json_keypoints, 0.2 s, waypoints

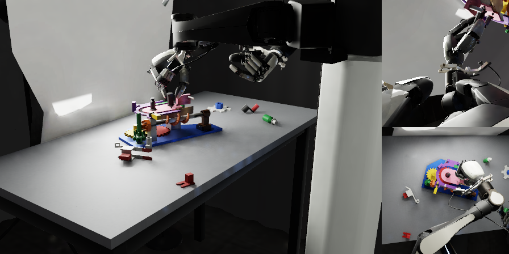R 381 -181 232, 75 66 7, -58 71 -40, 30, tips -12 -100 80, -12 -44 85, -23 -74 14, -41 -74 7, -58 -73 -5. L 507 -7 128, -9 -2 -100, 93 36 -9, 24, tips 13 -97 78, 13 -47 77, 18 -72 14, 35 -73 4, 53 -71 -3. Camera -527 1046 492, 64 -71 -31, -74 -67 0
{"right": {"points": [290.6, -260.1, 222.7, 395.0, -198.7, 241.7, 366.0, -163.4, 221.7], "thumb": [-12.0, -99.7, 79.9], "index": [-11.9, -44.0, 85.4], "middle": [-23.1, -74.3, 14.4], "ring": [-40.8, -74.2, 7.4], "little": [-58.0, -72.7, -4.9]}, "left": {"points": [517.4, -3.7, 247.8, 527.5, 1.5, 126.3, 486.3, -14.6, 130.3], "thumb": [12.9, -96.8, 77.7], "index": [13.3, -46.7, 77.2], "middle": [18.3, -72.4, 14.1], "ring": [35.2, -72.8, 4.3], "little": [52.6, -71.4, -3.1]}}

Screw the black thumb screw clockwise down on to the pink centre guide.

{"right": {"points": [290.7, -260.1, 222.6, 396.8, -200.8, 242.9, 364.3, -161.2, 220.4], "thumb": [-12.1, -98.9, 79.8], "index": [-12.0, -44.5, 85.2]}, "left": {"points": [515.8, -3.1, 248.1, 527.8, 5.5, 126.3, 483.9, -20.7, 130.9], "thumb": [12.9, -96.7, 77.7], "index": [13.3, -47.1, 77.0], "ring": [35.2, -72.8, 4.2]}}
